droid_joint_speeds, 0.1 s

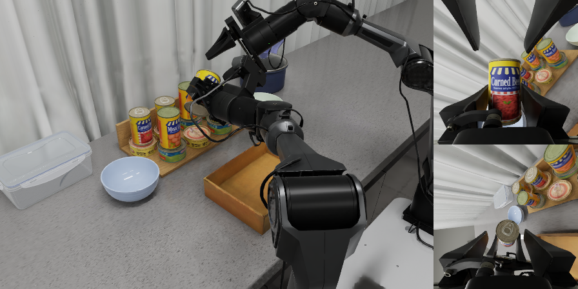R joints 30 105 -121 27 59 48, 418 22 280, 50 67 -55, -13 -57 -81, 68. L joints -42 84 -65 89 32 -51, 409 85 232, 97 -16 -19, -25 -60 -76, 53. Camera -145 590 623, 58 -58 -57, -71 -71 0

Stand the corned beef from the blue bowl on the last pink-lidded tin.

[0.07, 0.03, 0.03, -0.03, -0.08, 0.02, 0.31, 0.00, 0.00, 0.00, 0.00, 0.00, 0.00, 0.87]
